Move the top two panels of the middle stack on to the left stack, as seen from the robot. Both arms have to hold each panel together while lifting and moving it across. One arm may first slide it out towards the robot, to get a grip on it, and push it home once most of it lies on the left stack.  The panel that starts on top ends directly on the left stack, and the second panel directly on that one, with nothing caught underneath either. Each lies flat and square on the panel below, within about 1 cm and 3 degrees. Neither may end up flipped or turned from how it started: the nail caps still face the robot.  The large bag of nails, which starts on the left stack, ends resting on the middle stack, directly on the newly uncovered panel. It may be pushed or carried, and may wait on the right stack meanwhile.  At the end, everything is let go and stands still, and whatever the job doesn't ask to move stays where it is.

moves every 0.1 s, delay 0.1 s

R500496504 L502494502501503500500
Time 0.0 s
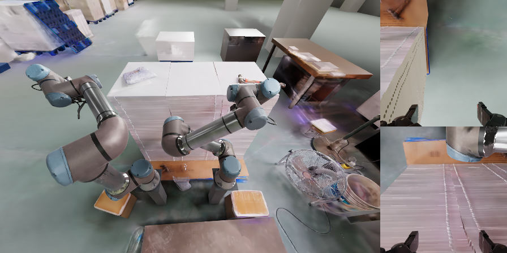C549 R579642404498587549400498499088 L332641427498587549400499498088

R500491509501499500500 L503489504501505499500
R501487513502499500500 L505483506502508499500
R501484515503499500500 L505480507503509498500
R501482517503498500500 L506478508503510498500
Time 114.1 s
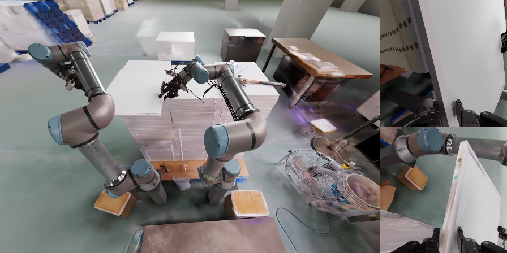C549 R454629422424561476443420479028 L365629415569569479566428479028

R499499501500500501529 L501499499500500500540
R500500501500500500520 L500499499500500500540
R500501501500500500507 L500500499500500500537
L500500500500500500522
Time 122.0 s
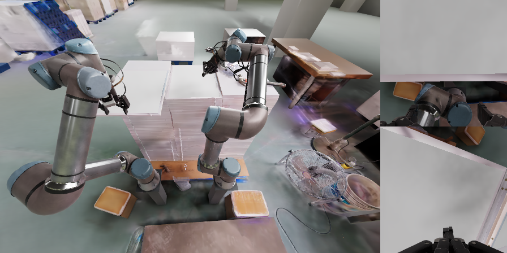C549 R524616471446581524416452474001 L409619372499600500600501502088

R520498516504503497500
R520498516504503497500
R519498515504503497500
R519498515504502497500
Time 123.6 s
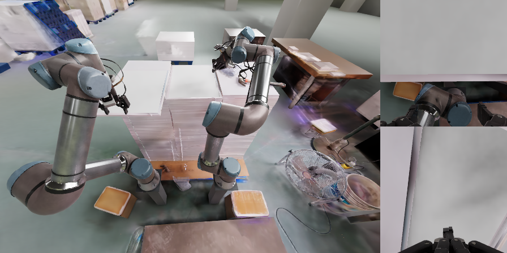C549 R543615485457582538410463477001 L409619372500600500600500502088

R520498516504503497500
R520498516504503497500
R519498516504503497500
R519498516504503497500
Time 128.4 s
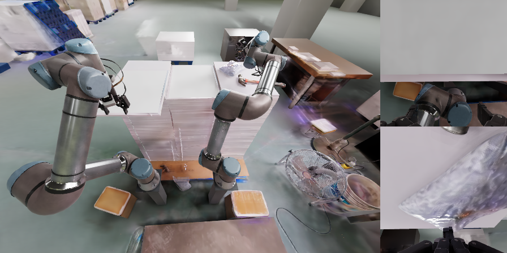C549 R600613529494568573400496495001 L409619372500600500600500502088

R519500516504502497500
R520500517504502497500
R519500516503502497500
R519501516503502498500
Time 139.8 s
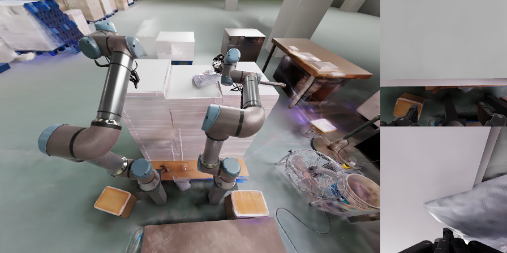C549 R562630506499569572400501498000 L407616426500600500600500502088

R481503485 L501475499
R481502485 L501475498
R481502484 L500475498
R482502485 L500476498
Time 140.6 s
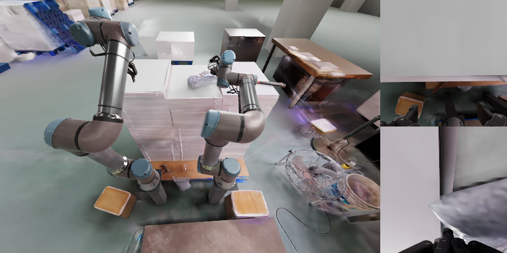C549 R553630499499569572400501498000 L408606425500600500600500502088

R481508485 L500498500
R481509485
R481510484
R481509484
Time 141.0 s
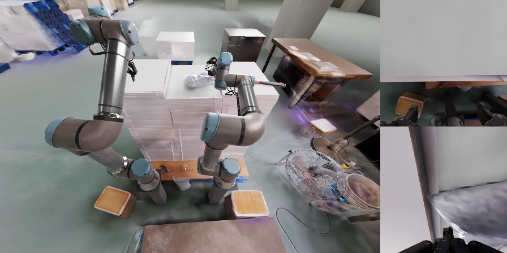C549 R549632496499570572400500498000 L408605425500600500600500502088

R481508484
R481509485
R481509485
R480508484
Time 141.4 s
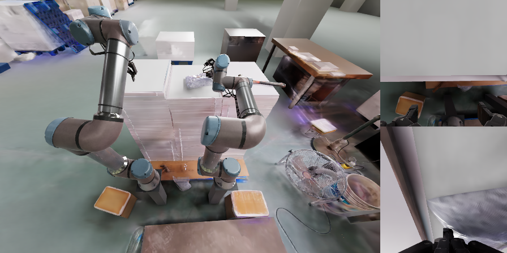C549 R545633493499569572400501499000 L408605425500600500600500502088

R480507484
R479507483
R479507483
R484505487
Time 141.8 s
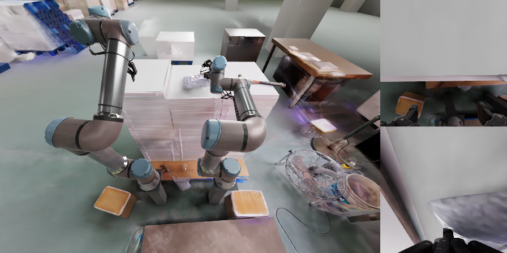C549 R540633490499569573400501499000 L408605425500600500600500502088

R489502491
R495496494
R500490496
R503486498
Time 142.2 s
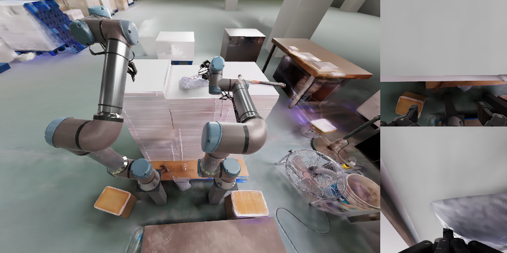C549 R538633488499569572400501499000 L408605425500600500600500502088

R503481496500500501540
R504478495500500500540
R503476493500500500540
R502476492500500500540
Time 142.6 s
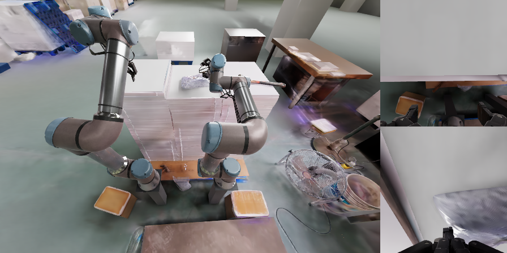C549 R538630487499570572400500498008 L408605425500600500600500502088

R501475491500500500540
R501475491501500500540
R501475490501500500540
R501476490501500500540
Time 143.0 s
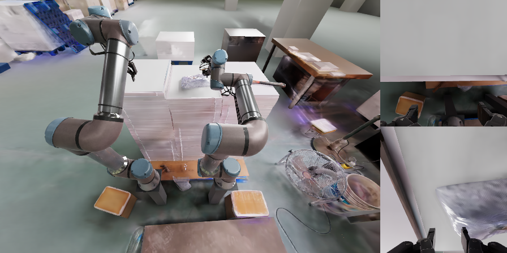C549 R539624485499570571400500498048 L408605425500600500600500502088

R501476491500500500534
R501477491500500500520
R501478492500500500508
R500480492500500500507
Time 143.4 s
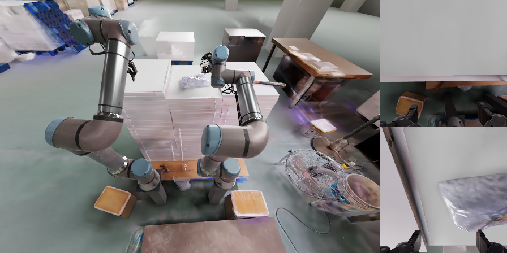C549 R539619483499570572400500498084 L408605425500600500600500502088

R500482493
R500483493
R500485494
R500486494
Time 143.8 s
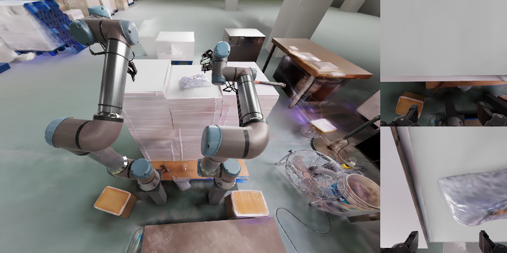C549 R539615482499570571400500498088 L408605425500600500600500502088

R500487495
R500488495
R500489495
R500490495
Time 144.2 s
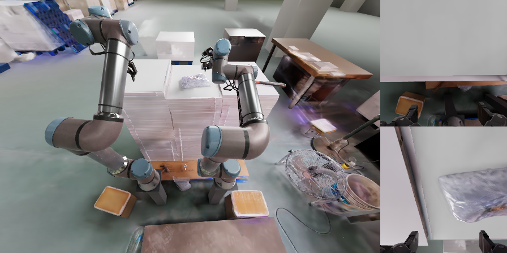C549 R539612481499570571400500498088 L408605425500600500600500502088

R500491496
R500492496
R500493497
R500493497
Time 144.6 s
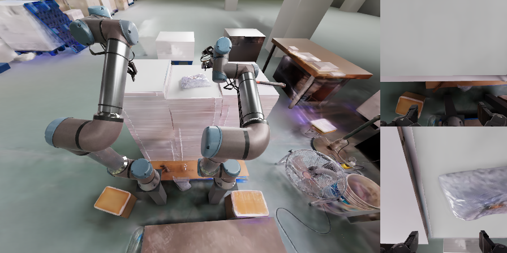C549 R539610480499570571400500498088 L408605425500600500600500502088

R500494497
R500494497
R500494497
R500495497
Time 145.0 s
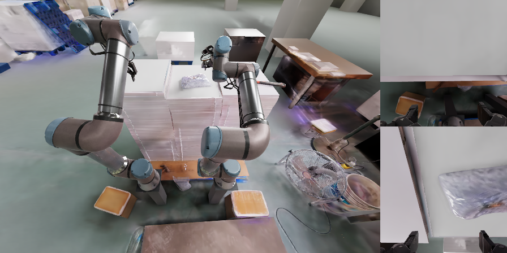C549 R539609480499570571400500498088 L408605425500600500600500502088

R500495497
R500495497
R501495498
R501495498
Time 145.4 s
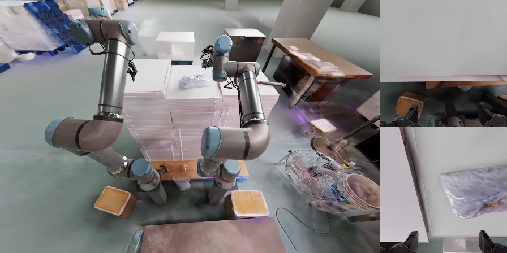C549 R539608479499570571400500498088 L408605425500600500600500502088

R500495498
R500495497
R500495497
R500496497
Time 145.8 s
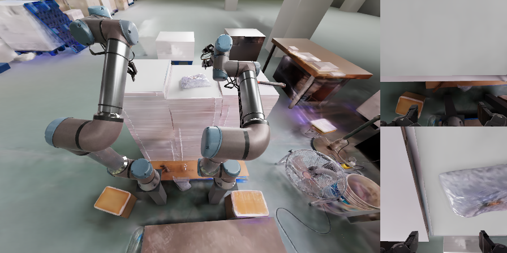C549 R539607479499570571400500498088 L408605425500600500600500502088

R500496498
R500497498
R500498499
R500498499
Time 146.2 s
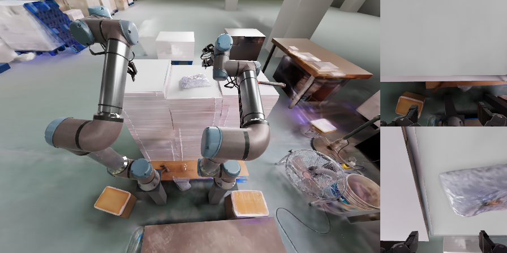C549 R539607479499570571400500498088 L408605425500600500600500502088

hold
hold
hold
hold
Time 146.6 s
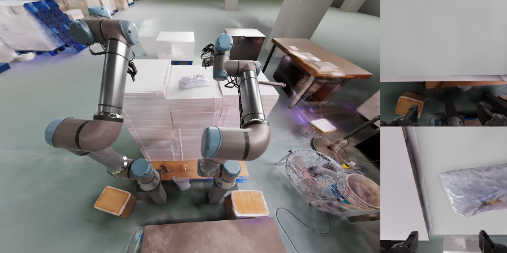C549 R539606478499570572400500498088 L408605425500600500600500502088

hold
hold
hold
hold
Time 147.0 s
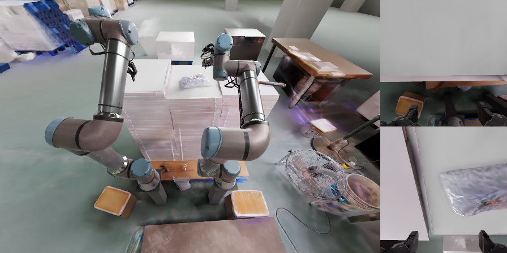C549 R539606478499570572400500498088 L408605425500600500600500502088

hold
hold
hold
hold
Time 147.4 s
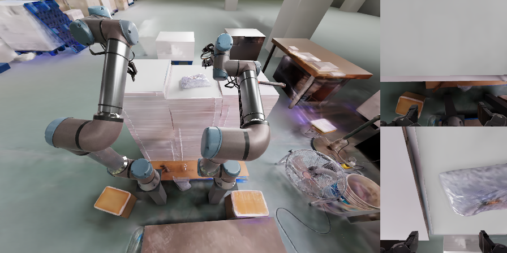C549 R539606478499570572400500498088 L408605425500600500600500502088

hold
hold
hold
hold
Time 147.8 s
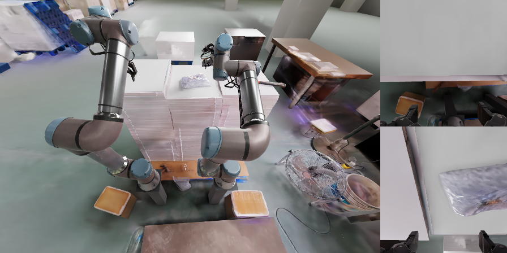C549 R539606478499570572400500498088 L408605425500600500600500502088

done
